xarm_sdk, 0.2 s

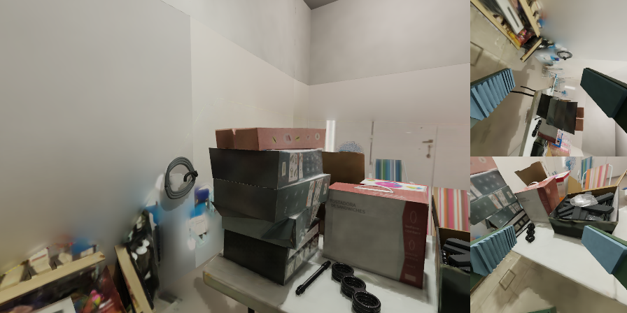R 344 -475 251, 93 -2 -37, -14 -94 -30, 86. L 336 477 264, 94 1 -35, 35 2 94, 86. Base. Head 0 6. Camera 114 -2 424, 99 1 -10, 1 -100 0
right.set_servo_cartesian([343.9, -474.9, 251.0, -141.2, -61.5, -43.5])
right.set_gripper_position(848)
left.set_servo_cartesian([336.4, 476.5, 264.3, 110.3, 1.1, 90.9])
left.set_gripper_position(847)
base.move(0.0, 0.0, 0.0)
head.move(0.0, 6.0)

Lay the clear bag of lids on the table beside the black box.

right.set_servo_cartesian([344.0, -474.9, 250.8, -141.2, -61.5, -43.5])
left.set_servo_cartesian([336.5, 476.6, 264.3, 110.3, 1.1, 91.0])
base.move(9.8, 0.3, 1.1)
